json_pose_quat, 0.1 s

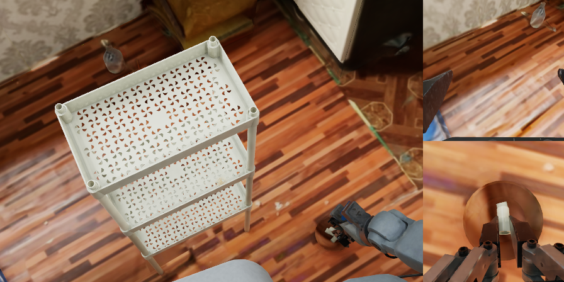R 259 -387 62, 30 17 -94, 50 -87 0, 12. L 658 450 382, 74 -32 -59, -37 -93 3, 101. Camera -2 -5 1658, 37 -8 -92, -32 -95 -5
{"right": {"position": [0.259, -0.387, 0.062], "rotation": [0.045, -0.951, -0.255, -0.168], "gripper": 0.012}, "left": {"position": [0.658, 0.450, 0.382], "rotation": [0.098, 0.876, -0.163, 0.443], "gripper": 0.101}}

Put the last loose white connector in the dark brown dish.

{"right": {"position": [0.262, -0.396, 0.051], "rotation": [0.044, -0.951, -0.256, -0.168], "gripper": 0.000}}
